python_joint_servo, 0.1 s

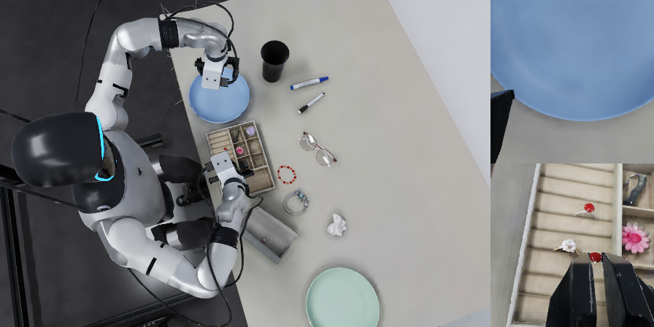R joints -67 -51 82 -11 46 12 27, 256 25 59, 5 75 -66, 98 10 19, 6. L joints -94 77 -100 22 -16 -20 -81, 290 268 113, -1 1 -100, -91 41 1, 83. Camera 241 -213 913, 7 25 -97, 97 -26 0
right.servo_j([-1.161, -0.889, 1.431, -0.187, 0.807, 0.216, 0.465])
right.gripper.move(0.006)
left.servo_j([-1.642, 1.345, -1.750, 0.392, -0.273, -0.344, -1.417])
left.gripper.move(0.083)

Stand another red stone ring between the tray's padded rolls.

right.servo_j([-1.140, -0.876, 1.444, -0.165, 0.791, 0.202, 0.463])
right.gripper.move(0.000)
